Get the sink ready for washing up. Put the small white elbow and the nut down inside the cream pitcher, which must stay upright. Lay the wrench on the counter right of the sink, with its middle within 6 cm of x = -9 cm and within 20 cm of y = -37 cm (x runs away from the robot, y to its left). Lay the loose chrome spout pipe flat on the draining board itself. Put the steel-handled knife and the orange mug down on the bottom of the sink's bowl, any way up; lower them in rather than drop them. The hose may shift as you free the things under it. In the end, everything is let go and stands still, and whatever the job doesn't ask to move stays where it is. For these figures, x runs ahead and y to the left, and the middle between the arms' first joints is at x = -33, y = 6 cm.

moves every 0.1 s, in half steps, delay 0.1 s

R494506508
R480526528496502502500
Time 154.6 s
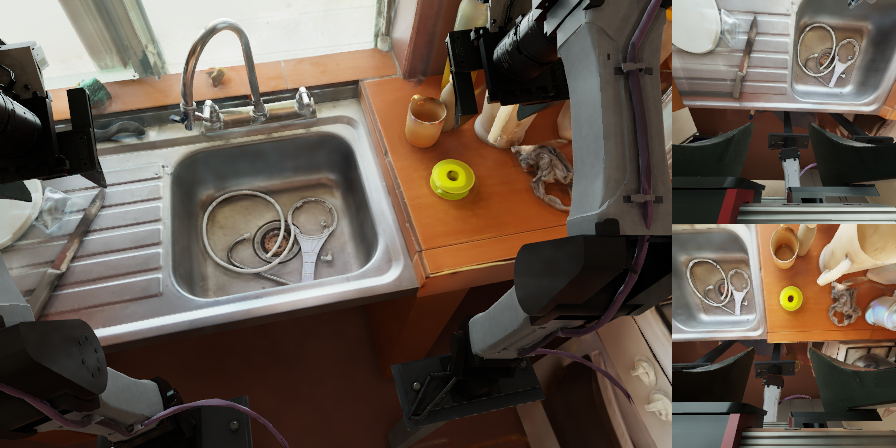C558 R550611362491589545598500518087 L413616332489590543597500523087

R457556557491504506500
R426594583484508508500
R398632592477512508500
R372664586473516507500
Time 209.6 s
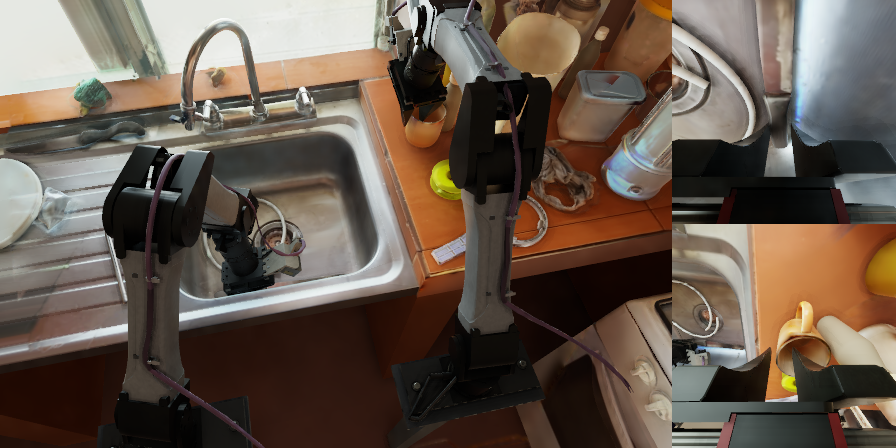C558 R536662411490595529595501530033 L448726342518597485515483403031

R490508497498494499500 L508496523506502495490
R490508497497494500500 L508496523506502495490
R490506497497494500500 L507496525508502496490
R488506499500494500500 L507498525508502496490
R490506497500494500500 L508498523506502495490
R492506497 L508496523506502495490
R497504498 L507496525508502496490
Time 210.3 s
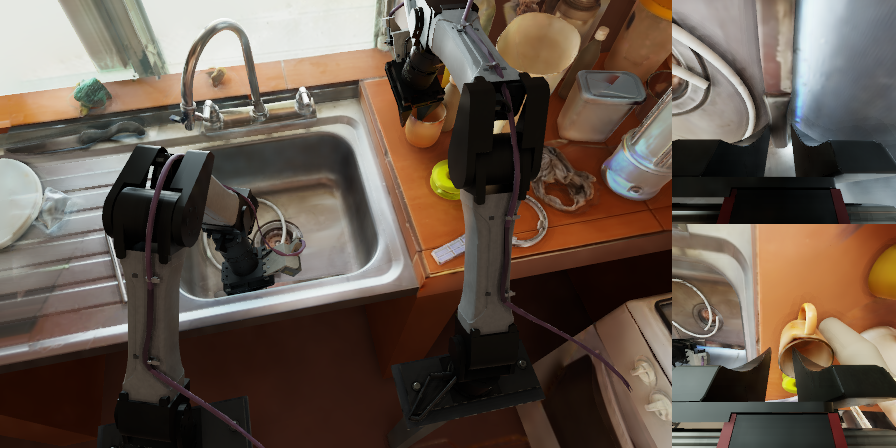C558 R534663411490595529595501531033 L448726342518597485515483403031

L507496525508502496490
L508496523506502495490
L508496523506502495490
L507496525508502496490
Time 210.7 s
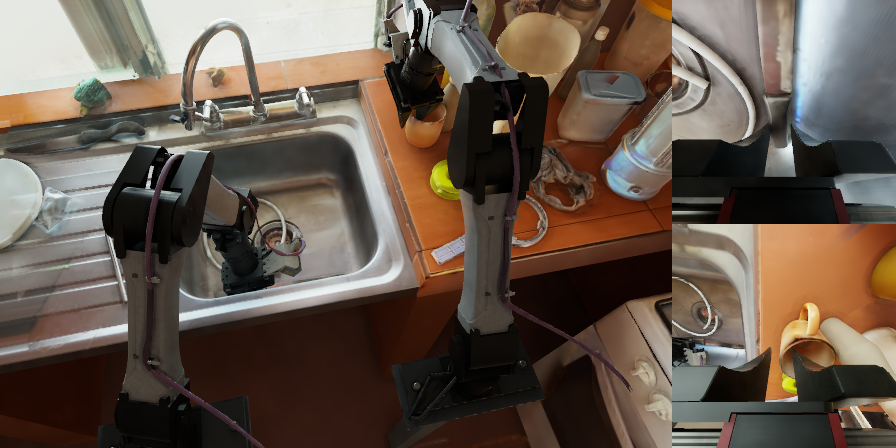C558 R534663411490595529595501532033 L448726342518597485515483403031

L507496525508502496490
L508496523506502495490
L508496523506502495490
R500498500500500500467 L507496525508502496514
R502498501500500500467 L507496525508502496513
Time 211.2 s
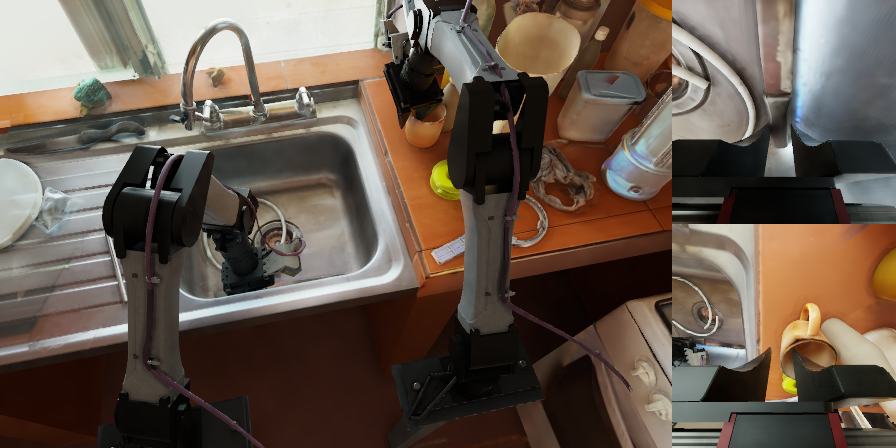C558 R534663411489595528595501533024 L448726342518597485515482403032

R502498501500500500485 L507498525508502496510
R502498501500500500494 L508498523508502496500
R502498501500500500494 L507498522508502496500
R502498501500500500494 L507500522508502496500
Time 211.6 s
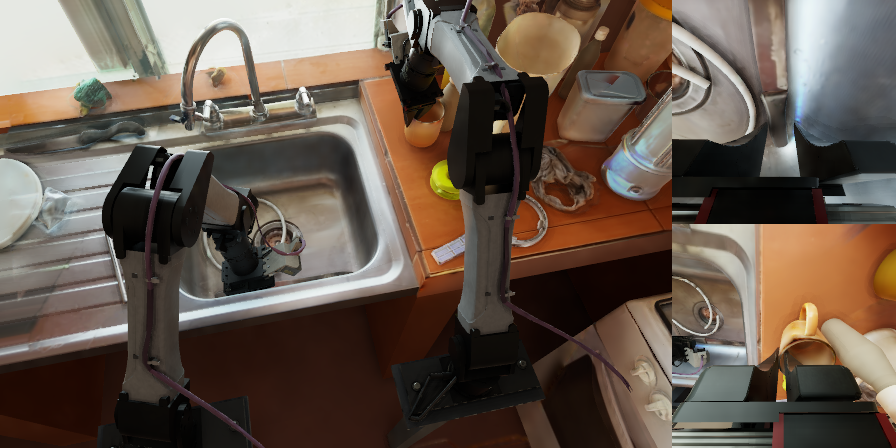C558 R534663410489595528595501533007 L448726342519597485516482403041

R495474497 L507478522508502496500
R489450492 L507454522508502496500
R481424496 L505434523508496496500
R470406508510502500494 L502414528511490495500
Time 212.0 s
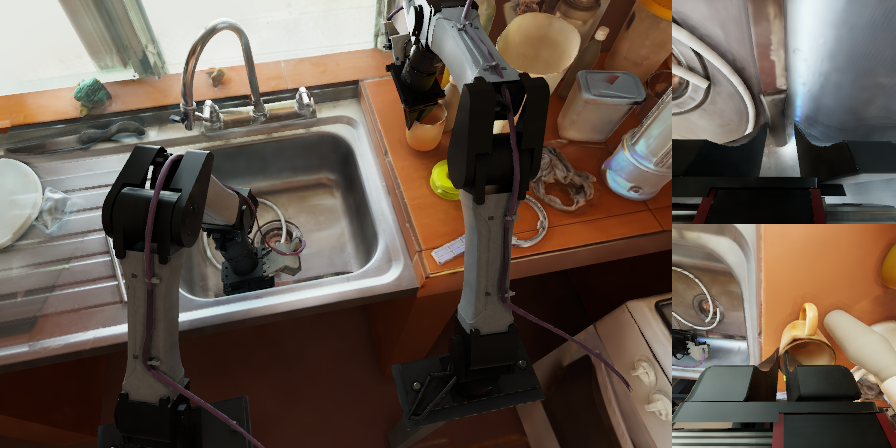C558 R534660407489597524594502533007 L448725342519597484515481403042

R450424501510502500494 L498404538516482494500
R437452495507504500494 L492404536518478496500
R430492482501506498494 L486410527516476494500
R428506480501510498494 L482414519515476496500
